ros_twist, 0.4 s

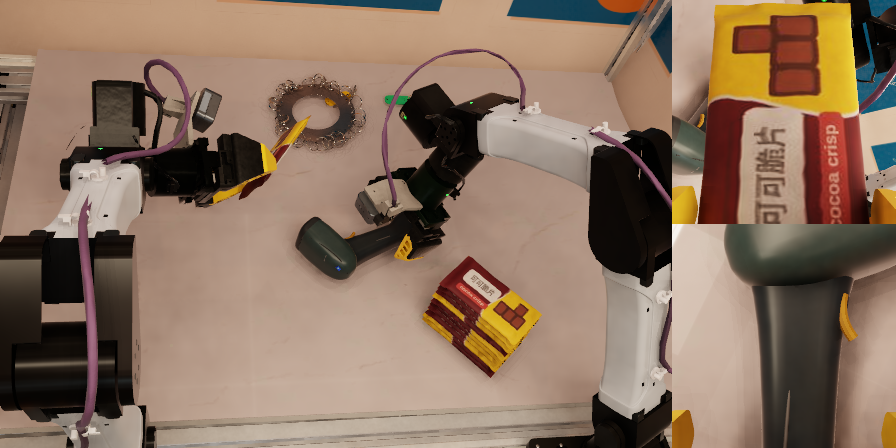R 343 -54 58, -12 42 -90, 90 43 8, 71. L 324 152 216, 25 -93 -27, -35 -34 87, 66. Camera -239 205 887, 58 -18 -80, -10 -98 14

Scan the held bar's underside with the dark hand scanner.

right_twist: {linear: {x: -0.003, y: 0.010, z: -0.049}, angular: {x: 0.01, y: 0.00, z: 0.03}}
right_gripper: {position: 0.071}
left_twist: {linear: {x: 0.000, y: 0.000, z: 0.000}, angular: {x: 0.00, y: 0.00, z: 0.00}}
left_gripper: {position: 0.025}
